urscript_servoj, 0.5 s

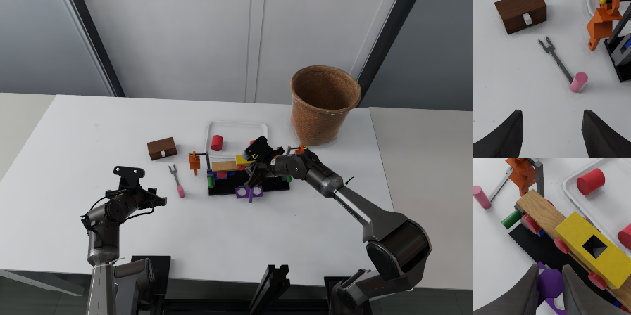R joints 40 89 -68 20 36 -30, 317 -7 204, 39 52 -76, 81 -59 1, 20. L joints 16 43 -33 -23 46 29, 220 301 194, 67 -6 -74, -8 -100 0, 49. Camera -141 24 937, 56 2 -83, 6 -100 2
servoj([0.7013, 1.5449, -1.1858, 0.3466, 0.6217, -0.5174]) # right
rq_move(204) # right
servoj([0.2876, 0.7497, -0.5688, -0.4030, 0.8111, 0.5050]) # left
rq_move(130) # left

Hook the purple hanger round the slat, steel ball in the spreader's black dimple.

servoj([0.6834, 1.5597, -1.2120, 0.3621, 0.6310, -0.5376]) # right
rq_move(255) # right
rq_move(129) # left
